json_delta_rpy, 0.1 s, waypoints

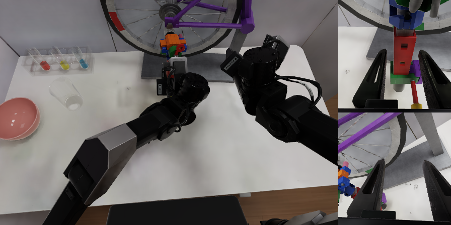R 440 -206 253, 93 -7 -37, -27 -81 -53, 45. L 477 -36 155, 95 10 -30, 7 -99 -8, 42. Camera 87 -3 696, 42 -3 -91, -7 -100 0

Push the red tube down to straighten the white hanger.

{"right": {"position": {"x": 0.1, "y": 0.5, "z": -0.6}, "rotation": {"roll": -0.1, "pitch": -0.4, "yaw": 0.2}, "grip": 0.48}, "left": {"position": {"x": 7.6, "y": 1.6, "z": -3.4}, "rotation": {"roll": 0.1, "pitch": 0.0, "yaw": 0.0}, "grip": 0.42}}
